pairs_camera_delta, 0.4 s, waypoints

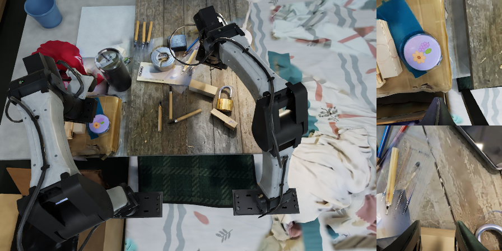R 83 -224 817, 4 -9 100, 95 32 -1, 30. L -292 -31 702, 4 16 99, 99 12 -5, 0. Camera 824, -1 -33 -95

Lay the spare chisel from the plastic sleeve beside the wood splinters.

R: position x=-37 y=-22 z=+43 rotation rx=+0.4 ry=+0.8 rz=+4.3 grip=+1 | L: position x=-47 y=-7 z=-24 rotation rx=-0.6 ry=+2.0 rz=+4.7
